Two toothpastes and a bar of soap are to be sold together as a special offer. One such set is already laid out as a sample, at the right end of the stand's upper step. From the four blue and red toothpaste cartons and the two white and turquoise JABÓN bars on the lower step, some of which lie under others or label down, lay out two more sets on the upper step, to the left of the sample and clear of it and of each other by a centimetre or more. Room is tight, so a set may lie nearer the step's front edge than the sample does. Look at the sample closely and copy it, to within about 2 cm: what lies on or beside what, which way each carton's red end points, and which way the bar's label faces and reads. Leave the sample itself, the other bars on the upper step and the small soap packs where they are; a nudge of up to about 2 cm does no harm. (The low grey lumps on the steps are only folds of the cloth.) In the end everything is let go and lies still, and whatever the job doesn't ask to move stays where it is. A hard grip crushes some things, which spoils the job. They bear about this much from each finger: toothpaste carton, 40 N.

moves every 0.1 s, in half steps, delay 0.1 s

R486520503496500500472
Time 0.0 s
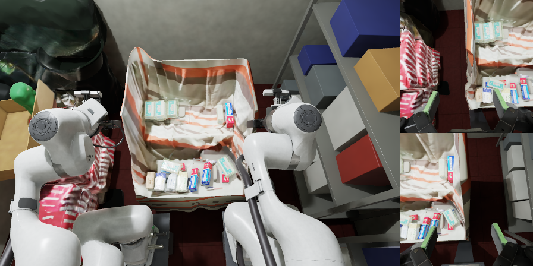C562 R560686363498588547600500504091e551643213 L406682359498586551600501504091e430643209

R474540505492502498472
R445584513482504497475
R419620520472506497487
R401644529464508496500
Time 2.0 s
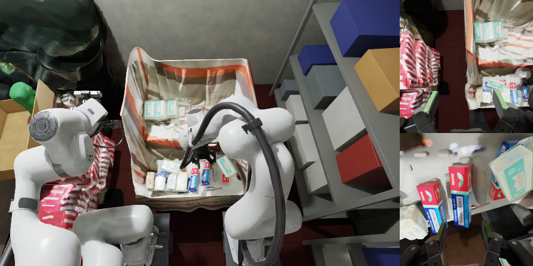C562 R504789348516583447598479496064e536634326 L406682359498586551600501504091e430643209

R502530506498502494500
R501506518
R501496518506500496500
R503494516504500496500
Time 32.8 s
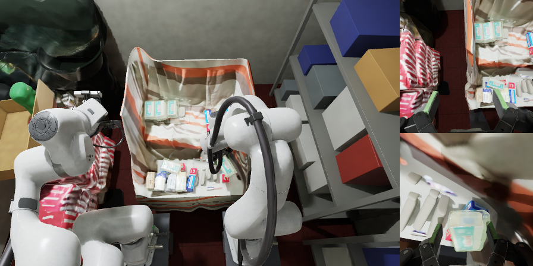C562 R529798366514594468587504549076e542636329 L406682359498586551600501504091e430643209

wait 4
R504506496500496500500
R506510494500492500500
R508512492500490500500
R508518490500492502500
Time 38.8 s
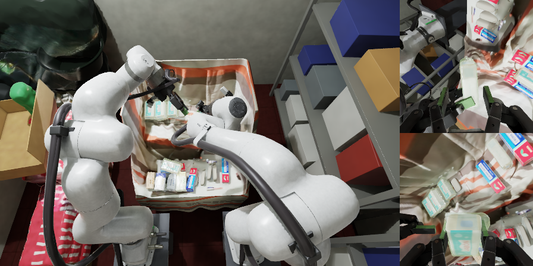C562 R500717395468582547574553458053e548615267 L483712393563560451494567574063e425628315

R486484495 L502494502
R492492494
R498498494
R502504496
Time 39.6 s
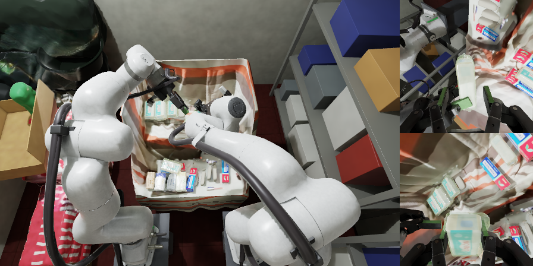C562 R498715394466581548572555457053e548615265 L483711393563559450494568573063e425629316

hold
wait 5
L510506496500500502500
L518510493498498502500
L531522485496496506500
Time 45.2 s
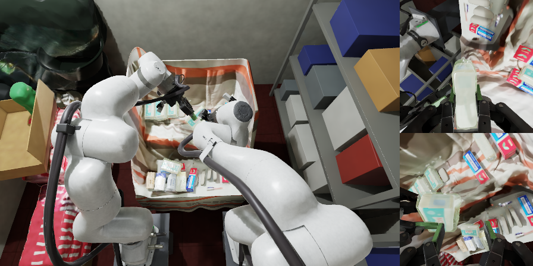C562 R508721380473589537583541461070e549617254 L493721392559566453502557582034e429629316

R560680405454448448500 L504556576615602509490
R556684411450446450500 L499550572613612513490
R552686417448446458500 L493546568605620521490
R548688420446448464500 L489544565599624527490
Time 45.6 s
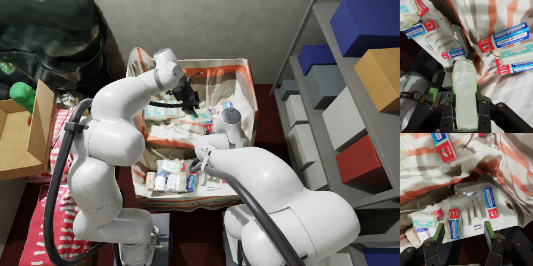C562 R519748364496599510598506481070e545616265 L496732404536590474553503584034e434629316

R547692428455460478500 L489546563590630536490
R543692436465472488500 L491546562582632542490
R536688454478484497500 L495568568566616543490
R532684460486494503500 L502590578552598538490
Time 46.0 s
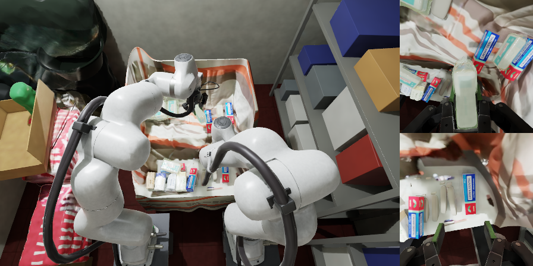C562 R527769355509599494600491498070e543616287 L495739411512599496591491541034e438629315

R528670467490498506500 L504618576533564524490
R525654473492502506500 L501636572519538513490
R515622485494502506500 L501628560512520505490
R506594494 L502612552510512504490
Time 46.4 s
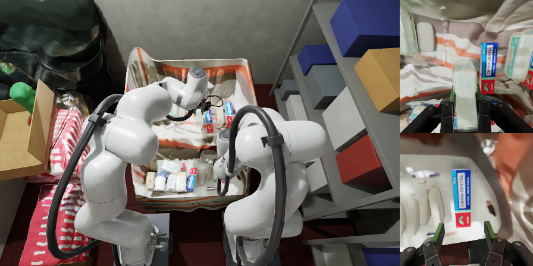C562 R534793350508599490600492500070e547625314 L495759418500600507600500509034e442636323

R496560500 L506572542510508502490
R492536502 L510538534512506501490
R490518500 L509508530512506501490
R492510498 L507492526512506501490
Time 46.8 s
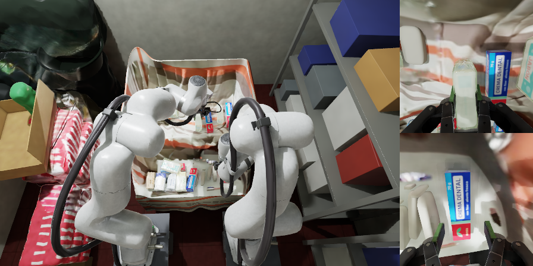C562 R535800350508599489600492500070e546631323 L495771421499600507600500508034e444643329

R494508496 L505486524512504501490
R494508496 L505486522510504502490
R494508494 L503488520510504502490
R496508494 L503490518510504502490
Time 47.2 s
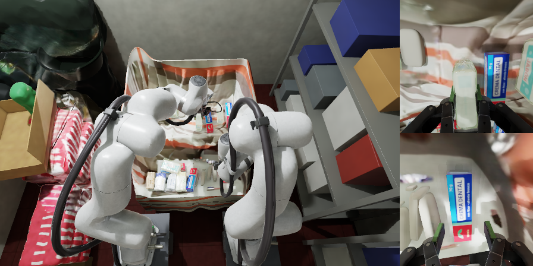C562 R534800350507599490600493500070e545631324 L495770422499600508600500507034e445643329

R498506496 L503492516508502500490
L502494508
L500496504
hold
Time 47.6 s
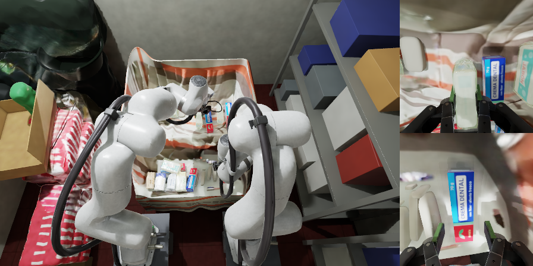C562 R534801350507599489600493500070e545632324 L495769424499599511600500505034e445643329

hold
hold
hold
hold
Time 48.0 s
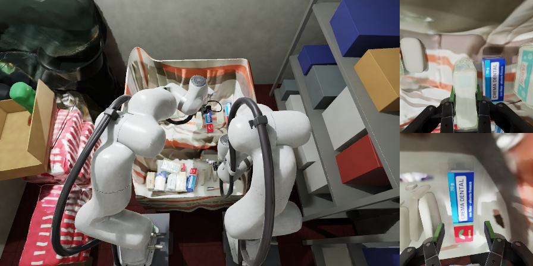C562 R534801350507599489600493500070e545632325 L495769424499599512600500506034e445643329

hold
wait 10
L500508498
L500516498
L500518498
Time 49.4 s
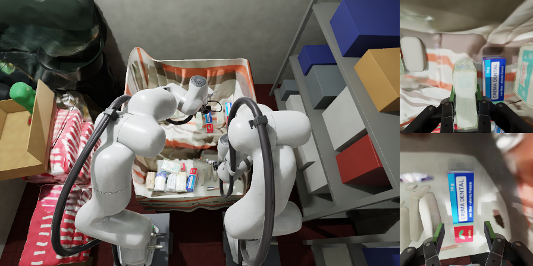C562 R534801350507599489600493500070e545632325 L495769423499599511600500506034e445643329

L500522502
L502526504
L502528506
L502528508
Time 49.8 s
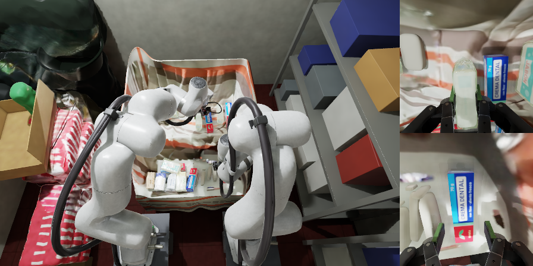C562 R534801350507599489600493500070e545632325 L495771422499599511600500506034e445643329

L504526510
L505520512
L505518512
L505514512
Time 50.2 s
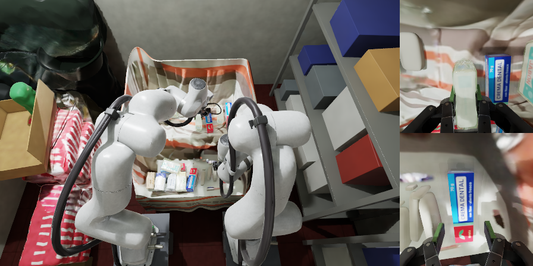C562 R534801350507599489600493500070e545632325 L495772422499599511600500506034e445644330

L505514512
L504514510
L504512510
L504512510
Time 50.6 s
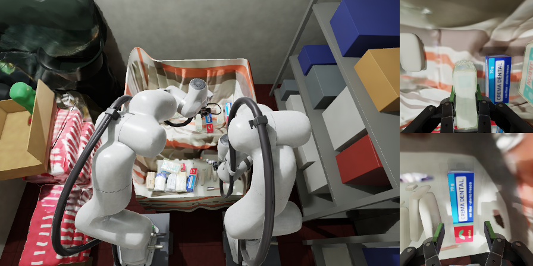C562 R534801350507599489600493500070e545632325 L495773423499599512600500506034e445644330

L504512508
L502512504
L502512502
L502512500
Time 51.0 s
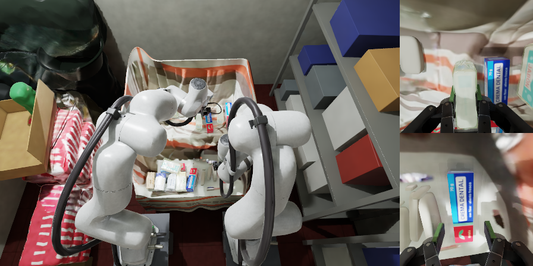C562 R534801350507599489600493500070e545632325 L495773424499599512600500506034e445645330

L502512500
R500504502502500498492 L502512500
R500510504502500496492 L502512500
R500510504502502496494 L500512498
R498516504 L500512498
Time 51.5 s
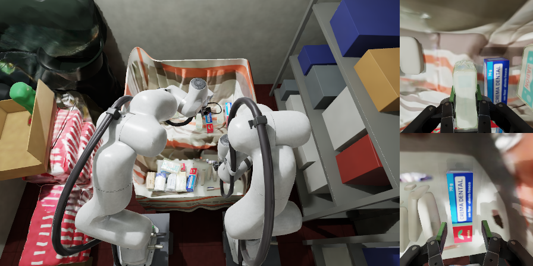C562 R535801350508599490600492501062e544632325 L495773424499599512600500506034e445645330

R498522504 L500512498
R498526502 L500512498
R498530502 L500512498
R496536502 L500512498
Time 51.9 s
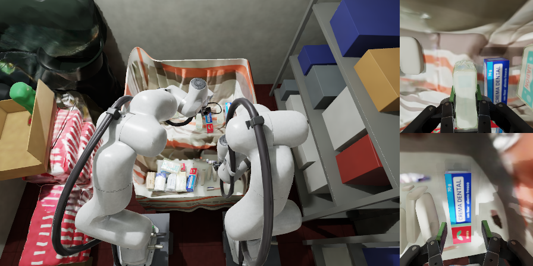C562 R535801350510599490600490500062e543633325 L495773424499599512600500506034e445645330

R494536502 L500512498
R494538502 L500512498
R494540502 L500512498
R494536502 L500512498
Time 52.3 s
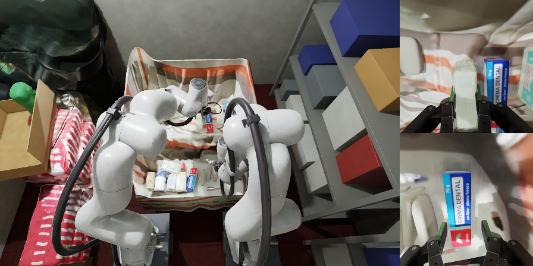C562 R535804349510599490600490500062e541634327 L495773424499599512600500506034e445645330

R494532504 L500512498
R494526504 L500512498
R494520506 L500512498
R494518506 L500512498
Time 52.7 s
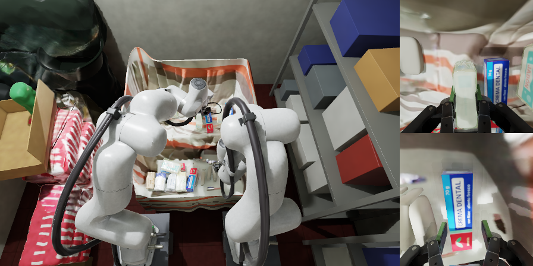C562 R535805349510599489600490500062e540636329 L495773424499599512600500506034e445645330

R494516504 L500512498
R496516502 L500512498
R498514500 L500512498
R498508500 L500512498
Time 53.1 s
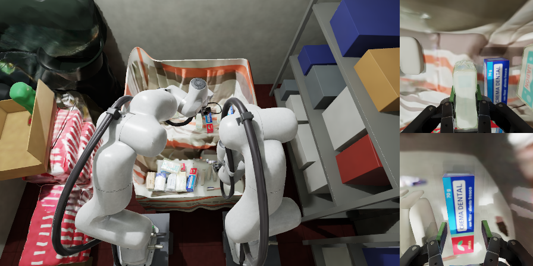C562 R535807350509599490600491499062e539637330 L495773424499599512600500506034e445645330

L500512498
R500500500 L500512498
L500512498
L500510498
L500510498
R500500500500500500460 L500512498
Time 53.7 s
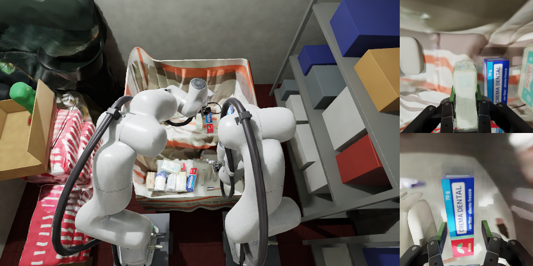C562 R535808350509599490600491499062e538638331 L495773424499599512600500506034e445645330

R500500500500500500460 L500512498
R500500500500500500460 L500512498
R500498500500500500460 L500512498
R510500498498500498463 L500512498
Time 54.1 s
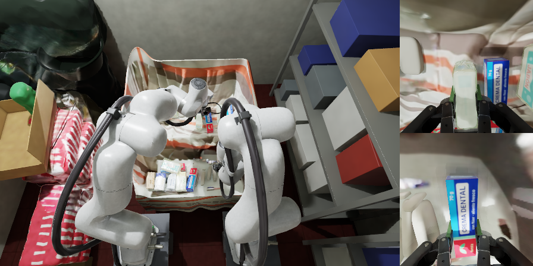C562 R534808350508599491600492500037e538638331 L495773424499599512600500506034e445645330

R510500498498502498464 L500512498
R510500498498502498464 L500512498
R510500498498502498464 L500512498
R510500498 L500512498
R510500498 L500512498
R510500498 L500512498
R510500498 L500512498
R510498498 L500510498500500500540
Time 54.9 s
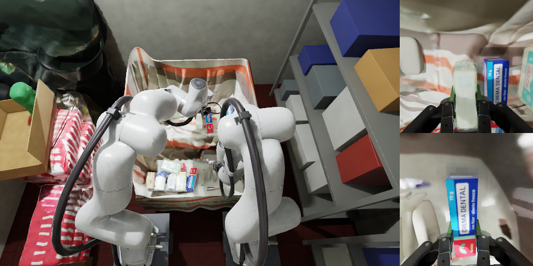C562 R534808350508599491600492499036e538638331 L495773424499599512600500506034e446645330

R510498498 L500510498500500500540
R510498498 L500496496500500500540
R510500498 L500476494498500500540
R510500498 L495430484498510502530
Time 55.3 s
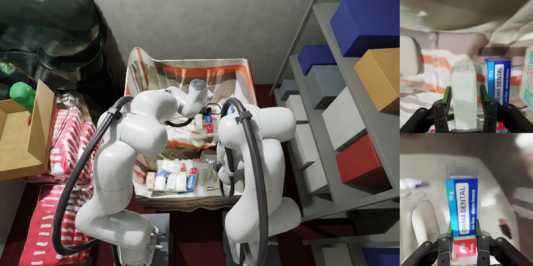C562 R534808350507599491600492499036e538638331 L495775424500599512600500506062e446645330

R510500498 L493392472498520504521
R510500498 L470384419495550512511
R510500498 L448390366493574516500
R510500498 L421434320489598523500
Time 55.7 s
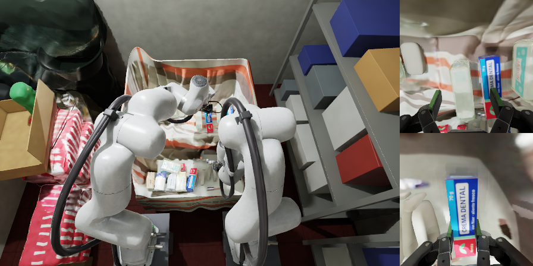C562 R534808350507599491600492499036e538638331 L496764421499599514599502490083e444639325

R510500498 L400474294487614525500
R508488498 L392504283485626527500
R506476498 L394520285483632525500
R502446498 L396524289483636525500
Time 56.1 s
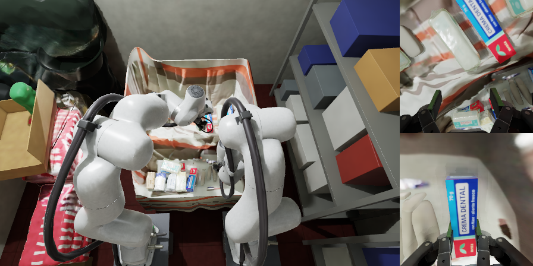C562 R534808350507599491600492498036e540637330 L485764395493599509577511437083e439628313

R498418498 L396524295483638523500
R490386502 L397536305483634521500
R490364500 L395546313483628521500
R492346492504494500490 L402576342483614519500
